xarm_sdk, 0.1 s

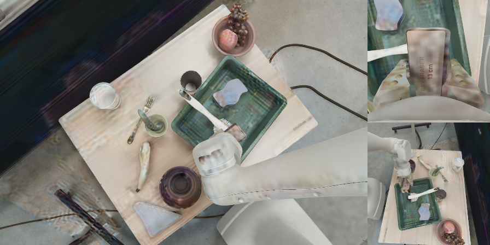R 461 -63 157, 1 -32 -95, -100 0 -1, 52. Camera 535 35 888, 8 -5 -100, -63 -78 -1
arm.set_servo_cartesian([461.2, -63.2, 157.0, -179.2, -18.5, -90.4])
arm.set_gripper_position(309)

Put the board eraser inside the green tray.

arm.set_servo_cartesian([463.0, -77.9, 155.9, -178.7, -17.0, -94.2])
arm.set_gripper_position(71)
